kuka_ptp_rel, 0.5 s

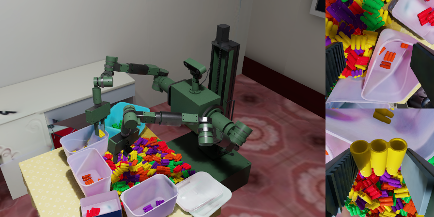R joints 20 85 11 -60 -78 -98 -58, 661 -97 188, 12 18 -98, -87 -45 -19, 42. L joints -44 79 41 -46 34 -91 48, 695 211 253, 14 -17 -98, 95 30 9, 62. Torso joints 208. Base. Camera 1171 1264 1306, -46 -68 -56, -83 56 0

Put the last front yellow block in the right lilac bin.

R: PTP_REL {A1 0.64, A2 -0.22, A3 -2.68, A4 0.69, A5 -3.05, A6 1.09, A7 7.97}
R: GRIP(28.6)
L: GRIP(62.1)
